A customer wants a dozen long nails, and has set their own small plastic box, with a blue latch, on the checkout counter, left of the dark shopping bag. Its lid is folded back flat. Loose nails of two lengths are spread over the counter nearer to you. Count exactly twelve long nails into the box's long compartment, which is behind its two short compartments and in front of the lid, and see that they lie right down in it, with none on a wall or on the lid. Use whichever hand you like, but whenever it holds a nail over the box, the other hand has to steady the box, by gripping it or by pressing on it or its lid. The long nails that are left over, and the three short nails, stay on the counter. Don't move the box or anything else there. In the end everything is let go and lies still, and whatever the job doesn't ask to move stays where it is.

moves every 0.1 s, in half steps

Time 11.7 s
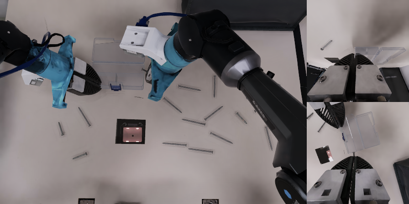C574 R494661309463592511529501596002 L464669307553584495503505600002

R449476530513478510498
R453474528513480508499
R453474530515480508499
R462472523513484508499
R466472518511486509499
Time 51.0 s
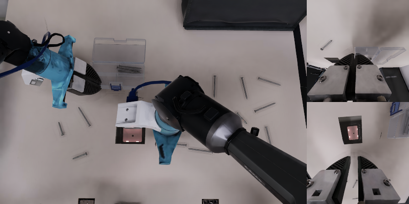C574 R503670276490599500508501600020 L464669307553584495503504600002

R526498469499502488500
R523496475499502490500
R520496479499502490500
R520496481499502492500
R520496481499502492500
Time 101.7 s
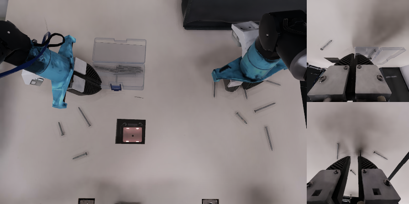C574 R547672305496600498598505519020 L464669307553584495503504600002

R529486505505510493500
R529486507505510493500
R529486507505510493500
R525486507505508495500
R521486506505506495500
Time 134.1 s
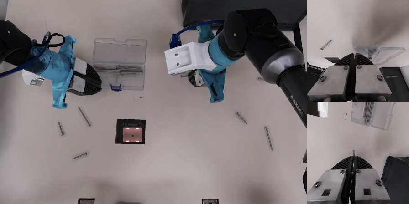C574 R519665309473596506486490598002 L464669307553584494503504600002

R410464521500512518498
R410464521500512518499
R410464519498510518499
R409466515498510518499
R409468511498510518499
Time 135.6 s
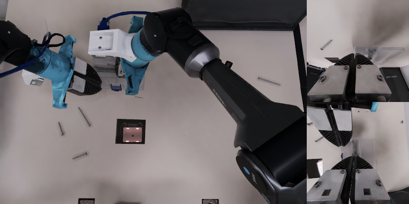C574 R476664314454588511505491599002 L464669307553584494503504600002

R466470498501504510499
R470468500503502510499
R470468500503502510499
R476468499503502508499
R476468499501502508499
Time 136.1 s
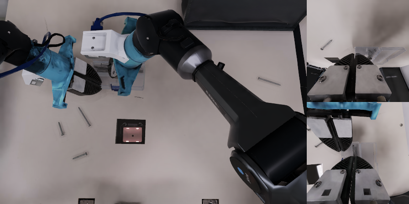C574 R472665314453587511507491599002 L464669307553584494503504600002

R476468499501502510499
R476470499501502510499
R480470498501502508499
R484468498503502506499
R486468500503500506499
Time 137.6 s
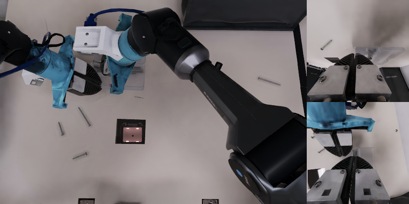C574 R469661314449585513509490599002 L464669307553584494503504600002

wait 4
R500518500
R502534500
R502546500
R502552502
R500542502
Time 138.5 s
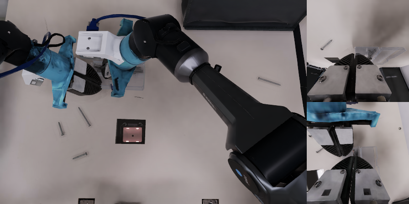C574 R469665313449585513509491599002 L464669307553584494503504600002

R500534504
R502524502502498498514
R502520502502498498508
R502518502
R502518502
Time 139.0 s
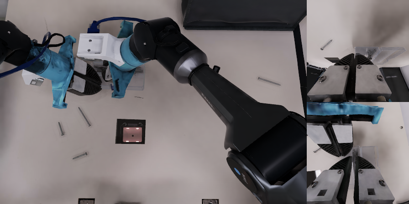C574 R469666314449585513509490599010 L464669307553584494503504600002

R502518500
R502516500
R502516500
R510500499
R516484498498500496500
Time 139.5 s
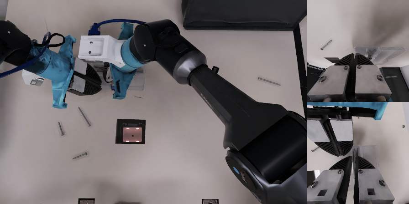C574 R469668313449585513508490599010 L464669307553584494503504600002

R542484499495504495500
R568486496495504491500
R589486499495506489500
R601492500494508487500
R602496498494508485500
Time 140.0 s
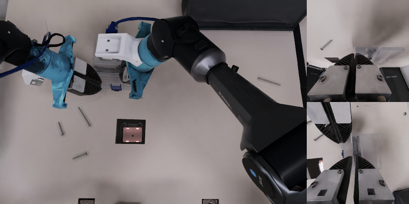C574 R481667312455588511511494599010 L464669307553584494503504600002

R602498496494506485500
R600498496492504485511
R602498496492504485511
R602498494494506485507
R602498492494506485500
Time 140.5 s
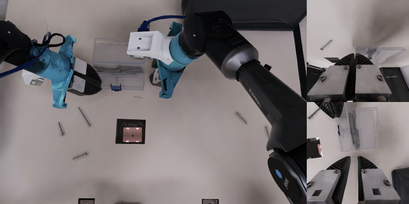C574 R500668312463593508515497599020 L464669307553584494503504600002

R602498492494506485500
R602498492494506485500
R604498491494506485500
R602498492494506485500
R602498492492504485500
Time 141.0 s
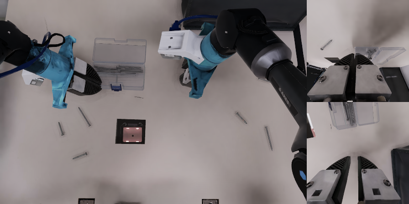C574 R518668311472596507520499598020 L464669307553584494503504600002

R602498492492504483500
R603498487492506483500
R603500487494506483500
R603500487494506485500
R603500487494506485500
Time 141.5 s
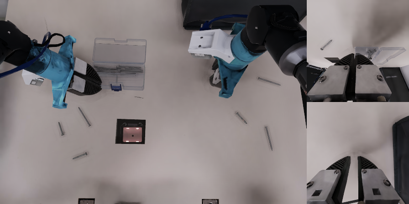C574 R536669311481598504524501597020 L464669307553584494503504600002

R603498487492506485500
R603498487492506483500
R601498486494506483500
R593498487494506485500
R573496489495504489500
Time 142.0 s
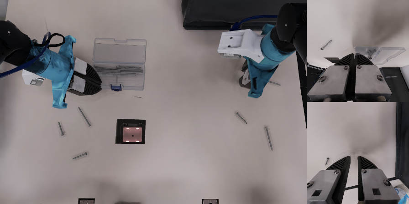C574 R554670310490599501528501596020 L464669307553584494503504600002

R563496488495504491500
R555496487495502491500
R551496490497502490500
R541496491497502492500
R537496489495502493500
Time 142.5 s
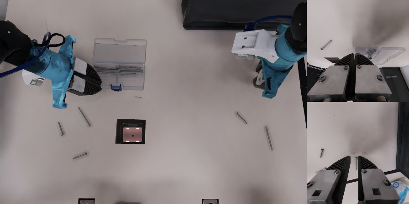C574 R561670309494600501530501595020 L464669307553584494503504600002

R533496490495502495500
R533496490495502495500
R533496492495502495500
R531496492497502494500
R531496492497502494500
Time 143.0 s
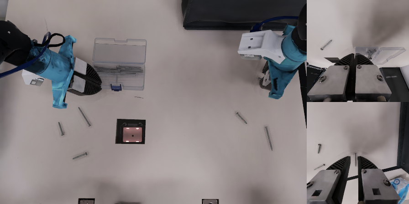C574 R565670309496600500531502595020 L464669307553584494503504600002

R527498493497502494500
R521498493
R517496494
R513496494
R513498494
R513498494
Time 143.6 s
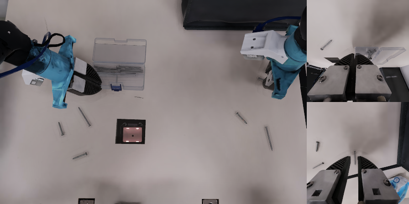C574 R567670309497600500531501595020 L464669307553584494503504600002

R511496495
R507498495
R504498498
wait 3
R504512500500504500500
R508526499500508500500
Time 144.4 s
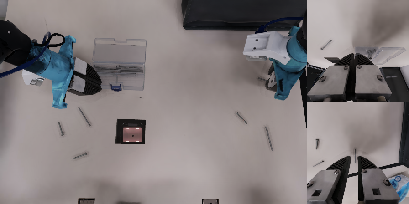C574 R568671308498600498532502595020 L464669307553584494503504600002

R508534499500510500500
R506540499500508500500
R502534500
R500526500
R500516500500502500493
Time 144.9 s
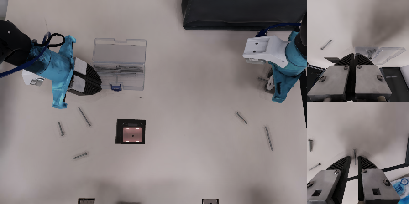C574 R569675307498600498535503594019 L464669307553584494503504600002

R500512500500502500493
R500512498500502500495
R500510498
R500510500
R500508500
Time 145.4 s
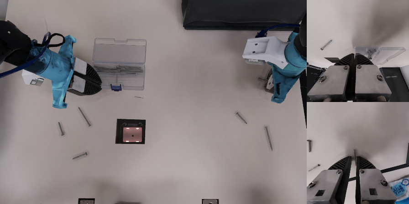C574 R569676307498600498535502593013 L464669307553584494503504600002

R500506500500500500487
R500506500500500500487
R500506500
R500506498
R500506498
R500506498
R500492498
R500478498
R482464500500498504499
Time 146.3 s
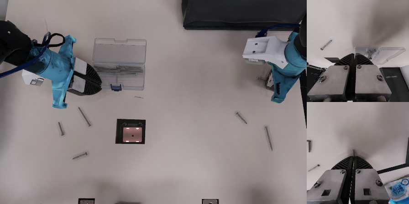C574 R569675307498600498536502593002 L464669307553584494503504600002

R466452502501496508498
R440448505503494512499
R419450510506492513499
R403454512508490515499
R399458510508490517498
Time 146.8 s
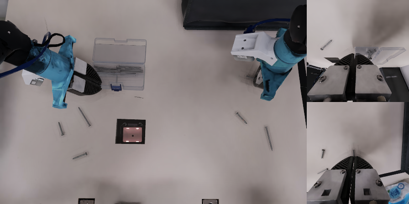C574 R559672308492600499532504595002 L464669307553584494503504600002

R399460510508492517499
R400458510508492517499
R399458512510492517499
R399458512510492517499
R399458512510492517499
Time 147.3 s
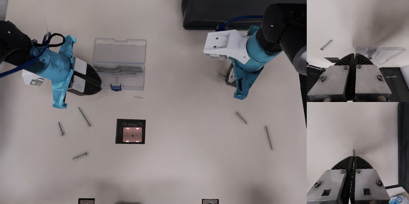C574 R541669308484599500527504596002 L464669307553584494503504600002

R399456512510492517499
R399458514512492517499
R399460514512492517499
R397462515510492517499
R397464515510492517499
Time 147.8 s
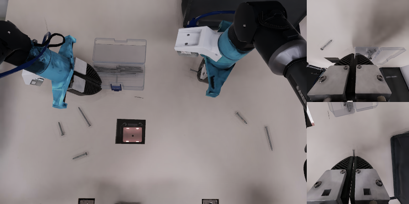C574 R524665310475597504522502598002 L464669307553584494503504600002

R397464513510492517498
R397466511510492517499
R397464511510492517498
R397464511510492517499
R397464511510492517499
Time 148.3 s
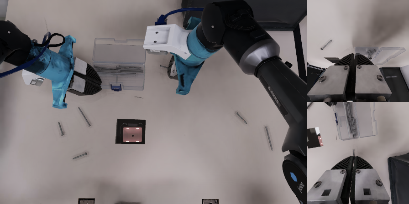C574 R506663312468594507517499599002 L464669307553584494503504600002

R396466509510492519499
R396468509508492519499
R396470509510492519499
R396472509510492517499
R398472506510492517499
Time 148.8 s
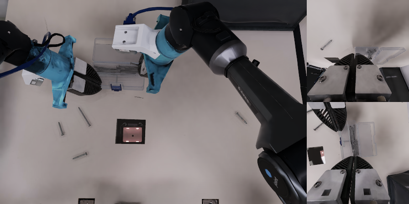C574 R489663314460591510513495599002 L464669307553584494503504600002

R424472503508494513499
R432472504508494513499
R438472504508494513499
R440472505508496513499
R450472502505496511499
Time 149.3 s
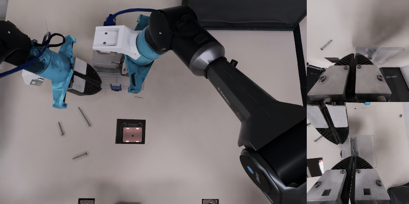C574 R479664315455589511510493599002 L464669307553584494503504600002

R454470500505496509499
R458470501505496509499
R460470501505496509499
R462470499505496509498
R468470498505498509499
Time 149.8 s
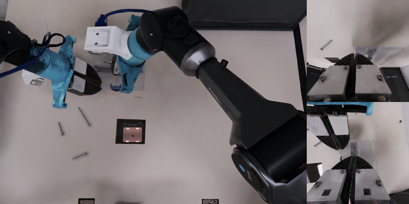C574 R474664315453588511509492599002 L464669307553584494503504600002

R468470500505498509499
R466470500505496509499
R466470498505496507499
R469470498503496508499
R475468497503498508499
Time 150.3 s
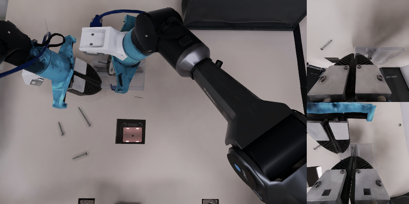C574 R471664315452587512509491599002 L464669307553584494503504600002

R480468498503498508499
R481470496503498506499
R481470496503498506499
R482470498503498506499
R485474496503498506499
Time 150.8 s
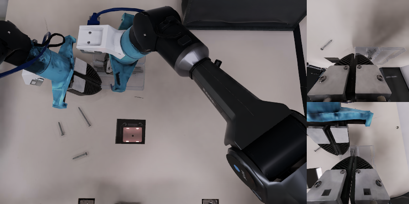C574 R470663316451586513509491599002 L464669307553584494503504600002

R491482495
R497488494
R500492498
R502494498
hold
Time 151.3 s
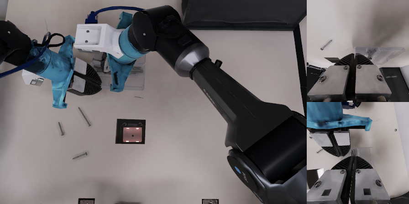C574 R469661315449585513509490599002 L464669307553584494503504600002

hold
hold
hold
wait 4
R500520500
R500536500
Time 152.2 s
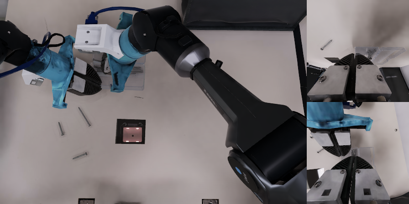C574 R469662315449585512509491599002 L464669307553584494503504600002

R500546502
R498548504
R499540506
R499530506
R499518508502500500514
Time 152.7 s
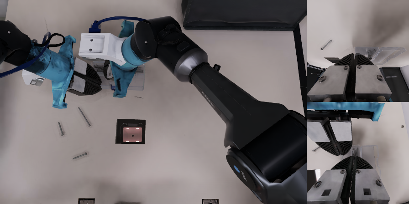C574 R469667314449585512508491599003 L464669307553584494503504600002

R497512508502500500507
R499512506
R499510506
R499510506
R499510506
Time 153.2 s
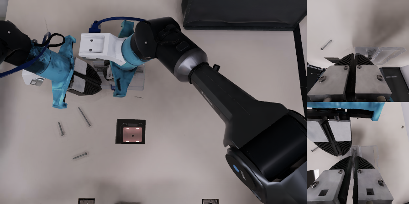C574 R469668315449585513508490599008 L464669307553584495503504600002

R498508504
R502496502
R506484501
R522472497 L500500500500500500514
R537462493 L500500500500500500508
R555450491 L506498499500500500505
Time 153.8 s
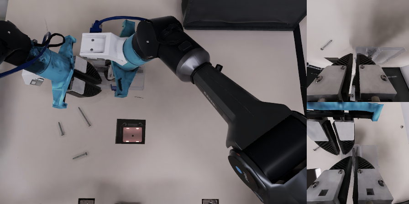C574 R471666314449585512508491599008 L464669307553584494503504600010

R570442494 L510496499
R572444493 L510486501
R565450490 L512476501
R553458490498500500513 L510464501
R545464488498500500513 L510454497
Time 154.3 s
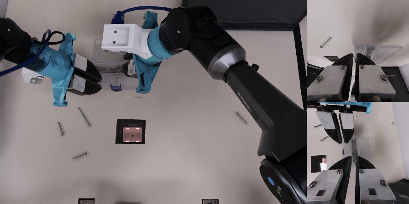C574 R483657313449585513508490599016 L464667308553585495502504600010

R535470490498500500538 L507442495
R529474490498500500531 L505436493502502498500
R521480491498500500518 L503450494
R513484492 L491462493504500498500
R509488493 L479472494
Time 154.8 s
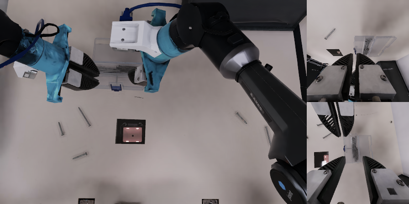C574 R486655313449585513508490599049 L464658308554584497502502600010

R507488493 L473474495504500498500
R507488493 L479482494
R507488495 L483488492502500498506
R507490495 L485492492502500498506
R506494497 L485492492
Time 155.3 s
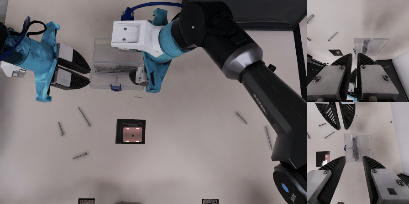C574 R487653312449585512508491599049 L459656308554584500501500600014

L485492494
L487492494502502496500
L487492492
L491492491502502496500
L497492492
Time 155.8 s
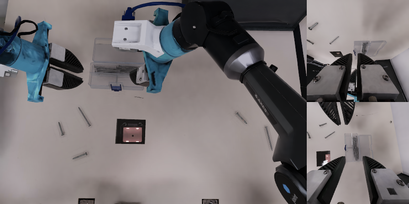C574 R487653312449585512508491599049 L456656308554584501501498600015

L503492492
L505492493
L507492493
L507492493
L505494493
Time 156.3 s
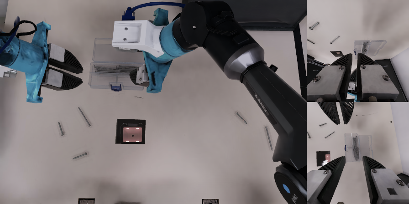C574 R487653312449585512508491599049 L456655307555583501501498600015

L503496496
hold
hold
hold
hold
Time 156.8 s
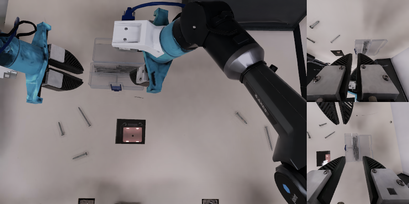C574 R487653312449585512508491599049 L456655307556583500501498600015

hold
hold
hold
hold
hold
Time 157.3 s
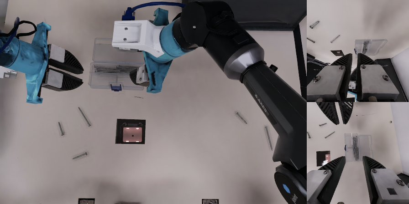C574 R487653312449585512508491599049 L456655307556583500501498600015

hold
hold
hold
hold
hold
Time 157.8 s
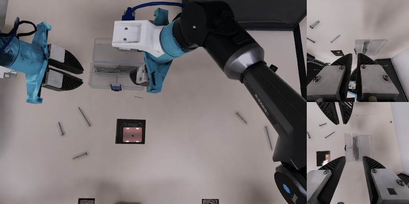C574 R487653312449585512508491599049 L456655307556583500501498600015

done
